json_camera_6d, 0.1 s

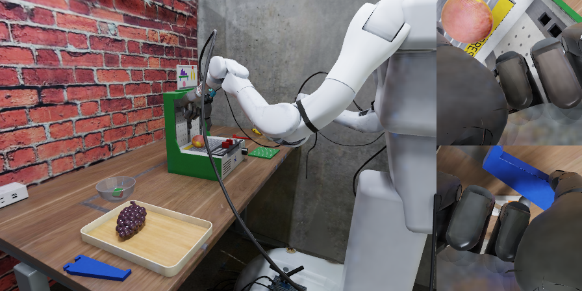R 357 -67 1509, -34 85 40, -38 27 -89, 30, tips -19 -137 247, -18 -176 248, -3 -137 150, 18 -140 143, 34 -152 127. L -82 -71 1067, 1 96 29, -89 -13 43, 75, tips -55 124 240, -56 211 239, -19 146 142, 0 150 131, 19 159 122. Camera 418, 0 -96 -28
{"right": {"position": [0.357, -0.067, 1.509], "rotation": [0.860, 0.456, -0.230, -0.378, 0.265, -0.887], "gripper": 0.030, "thumb": [-0.019, -0.137, 0.247], "index": [-0.018, -0.176, 0.248], "middle": [-0.003, -0.137, 0.150], "ring": [0.018, -0.140, 0.143], "little": [0.034, -0.152, 0.127]}, "left": {"position": [-0.082, -0.071, 1.067], "rotation": [-0.450, 0.260, -0.854, -0.893, -0.125, 0.432], "gripper": 0.075, "thumb": [-0.055, 0.124, 0.240], "index": [-0.056, 0.211, 0.239], "middle": [-0.019, 0.146, 0.142], "ring": [0.000, 0.150, 0.131], "little": [0.019, 0.159, 0.122]}}

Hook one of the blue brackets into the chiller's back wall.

{"right": {"position": [0.356, -0.070, 1.509], "rotation": [0.858, 0.460, -0.228, -0.379, 0.268, -0.885], "gripper": 0.000, "thumb": [-0.019, -0.137, 0.247], "index": [-0.018, -0.176, 0.248], "middle": [-0.003, -0.137, 0.150], "ring": [0.018, -0.140, 0.143], "little": [0.034, -0.152, 0.127]}, "left": {"position": [-0.082, -0.071, 1.067], "rotation": [-0.450, 0.259, -0.855, -0.893, -0.127, 0.432], "gripper": 0.078, "thumb": [-0.055, 0.124, 0.240], "index": [-0.056, 0.211, 0.239], "middle": [-0.019, 0.146, 0.142], "ring": [0.000, 0.150, 0.132], "little": [0.019, 0.159, 0.122]}}
